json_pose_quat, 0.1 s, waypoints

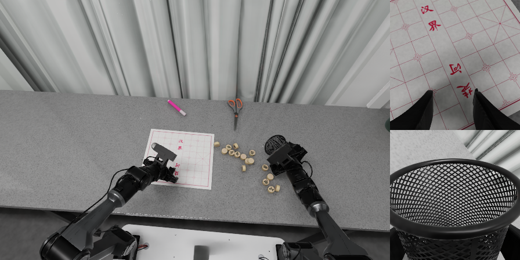R 350 -284 102, 86 5 -51, 41 -66 63, 84. L 263 169 76, 54 -27 -80, -48 -88 -3, 37. Camera -116 43 905, 56 3 -82, 6 -100 0
{"right": {"position": [0.350, -0.284, 0.102], "rotation": [0.185, 0.785, 0.369, 0.462], "gripper": 0.084}, "left": {"position": [0.263, 0.169, 0.076], "rotation": [0.064, 0.917, -0.238, 0.312], "gripper": 0.037}}

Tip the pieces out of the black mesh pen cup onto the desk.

{"right": {"position": [0.377, -0.288, 0.133], "rotation": [0.140, 0.776, 0.286, 0.545], "gripper": 0.060}, "left": {"position": [0.270, 0.146, 0.085], "rotation": [0.069, 0.916, -0.240, 0.315], "gripper": 0.036}}
